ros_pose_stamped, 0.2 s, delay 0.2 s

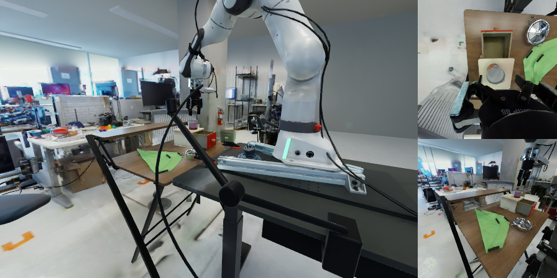R 619 -171 199, 4 1 -100, -8 100 1, 91. Camera -93 702 335, 55 -80 -25, -82 -57 0
pose: {position: {x: 0.6190, y: -0.1713, z: 0.1995}, orientation: {x: -0.039, y: 0.999, z: 0.006, w: 0.022}}
gripper: {position: 0.0908}

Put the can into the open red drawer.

pose: {position: {x: 0.6385, y: -0.1732, z: 0.2038}, orientation: {x: -0.037, y: 0.999, z: 0.000, w: 0.004}}
